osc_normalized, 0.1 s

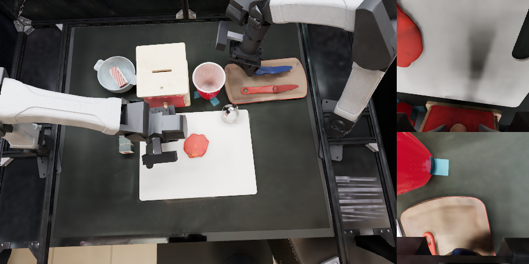R 210 -218 33, -17 19 -97, 96 -19 -21, 29. L 82 71 57, 34 -13 -93, -3 99 -15, 48. Camera -165 -30 735, 24 0 -97, -6 -100 -1

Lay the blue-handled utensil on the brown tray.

[0.000, 0.000, 0.000, 0.000, 0.000, 0.000, 1.00, 0.000, 0.001, -0.002, 0.000, 0.000, 0.000, -0.32]
